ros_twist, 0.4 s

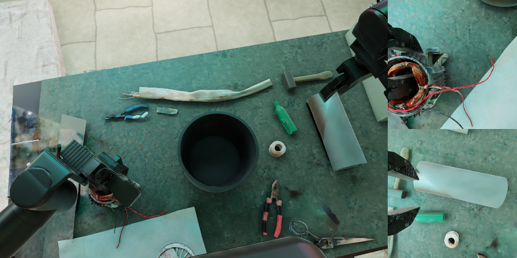R 475 -423 177, 0 0 -100, -32 95 0, 52. L 304 242 71, 0 0 -100, -73 69 0, 41. Camera 166 20 870, 33 -3 -94, -10 -100 0

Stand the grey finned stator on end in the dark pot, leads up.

right_twist: {linear: {x: -0.001, y: -0.001, z: 0.000}, angular: {x: 0.00, y: 0.00, z: 0.00}}
right_gripper: {position: 0.053}
left_twist: {linear: {x: 0.001, y: 0.001, z: 0.019}, angular: {x: 0.00, y: 0.00, z: 0.00}}
left_gripper: {position: 0.000}
